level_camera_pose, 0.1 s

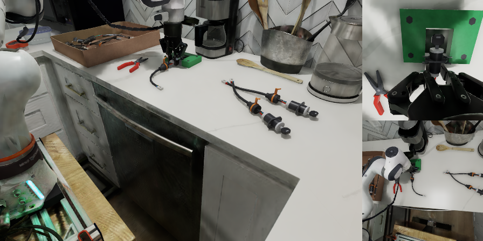R -41 371 964, -2 100 1, 78 2 -63, 27. Camera 392, -1 58 81, 100 2 0
R490593491498600501578502437027

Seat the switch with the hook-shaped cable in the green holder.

R490594491499600500579501438000
